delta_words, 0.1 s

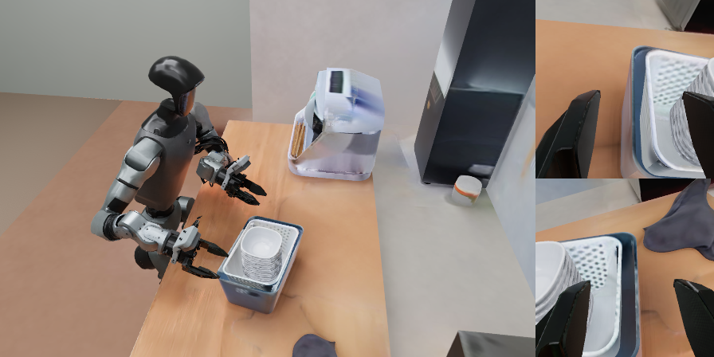R -112 738 619, 93 30 -23, -30 22 -93, 50. L -23 737 857, 86 30 -41, -36 -20 -91, 50. Camera 900, 0 61 79, 100 0 0

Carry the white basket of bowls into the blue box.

R left 1 up 2 near 1 tipaway 0 close 1 L left 2 up 2 near 3 cw 1 tipright 1 open 1
